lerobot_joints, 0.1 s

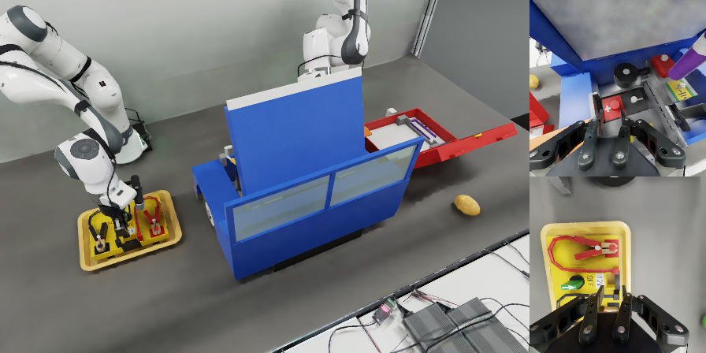R joints 99 -32 -107 -132 -44 132 -63, 508 -583 118, 0 0 -100, 100 -5 0, 37. L joints -60 2 22 -134 44 163 -63, 492 140 254, 55 -15 -82, -25 -97 0, 34. Camera 1335 -459 1077, -64 29 -71, 41 91 0
{"right_j1.pos": 99.3, "right_j2.pos": -32.1, "right_j3.pos": -106.9, "right_j4.pos": -132.2, "right_j5.pos": -44.0, "right_j6.pos": 132.0, "right_j7.pos": -62.6, "right_grip.pos": 43, "left_j1.pos": -60.0, "left_j2.pos": 2.0, "left_j3.pos": 22.4, "left_j4.pos": -133.8, "left_j5.pos": 43.7, "left_j6.pos": 162.6, "left_j7.pos": -62.6, "left_grip.pos": 40}

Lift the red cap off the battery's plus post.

{"right_j1.pos": 99.3, "right_j2.pos": -32.1, "right_j3.pos": -106.9, "right_j4.pos": -132.2, "right_j5.pos": -44.0, "right_j6.pos": 132.0, "right_j7.pos": -62.6, "right_grip.pos": 44, "left_j1.pos": -59.5, "left_j2.pos": 6.0, "left_j3.pos": 22.8, "left_j4.pos": -131.8, "left_j5.pos": 43.4, "left_j6.pos": 165.1, "left_j7.pos": -62.6, "left_grip.pos": 40}
